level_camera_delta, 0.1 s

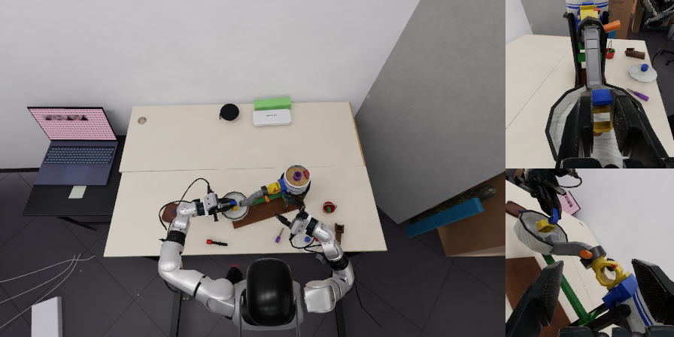R 91 877 274, -84 2 54, 39 -68 63, 69. L -89 924 304, 94 22 26, 26 3 -97, 16. Camera 1116, -1 90 44, 100 1 0

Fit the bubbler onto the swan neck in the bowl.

R500500500500500500501 L501495502502500499484
